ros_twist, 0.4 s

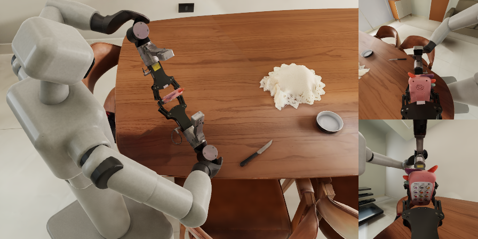R 371 2 212, 1 92 39, 100 -1 0, 69. L 370 -7 243, 0 -68 -73, -100 0 0, 67. Camera -85 -644 1162, 37 46 -81, 78 -62 0

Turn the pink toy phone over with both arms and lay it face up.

right_twist: {linear: {x: 0.000, y: 0.001, z: 0.000}, angular: {x: 0.00, y: 0.00, z: 0.00}}
right_gripper: {position: 0.069}
left_twist: {linear: {x: 0.000, y: 0.000, z: 0.000}, angular: {x: 0.00, y: 0.00, z: 0.00}}
left_gripper: {position: 0.056}
